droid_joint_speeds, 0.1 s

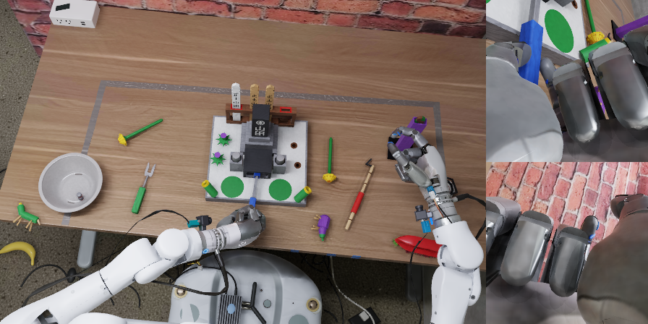R joints -76 -23 28 -116 35 -12 30, 505 -296 319, 37 90 24, -90 28 34, 22, tips -23 -148 238, -20 -175 238, -2 -142 143, 18 -144 136, 36 -150 126. L joints 63 52 36 -133 149 -26 12, 391 8 56, 90 -12 -41, -13 -99 2, 13, tips -41 153 228, -42 173 229, -14 143 136, 7 145 130, 26 152 122. Camera -9 -10 1352, 38 4 -92, 10 -100 0

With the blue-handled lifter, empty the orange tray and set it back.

[0.00, 0.00, 0.00, 0.00, 0.00, 0.00, 0.00, 0.75, 0.000, 0.000, 0.000, 0.000, 0.000, 0.000, 0.000, 0.000, 0.000, 0.000, 0.000, 0.000, 0.000, 0.000, 0.000, -0.06, -0.04, 0.01, 0.06, 0.00, -0.01, 0.03, 1.00, 0.000, 0.000, 0.000, 0.000, 0.000, 0.000, 0.000, 0.000, 0.000, 0.000, 0.000, 0.000, 0.000, 0.000, 0.000]
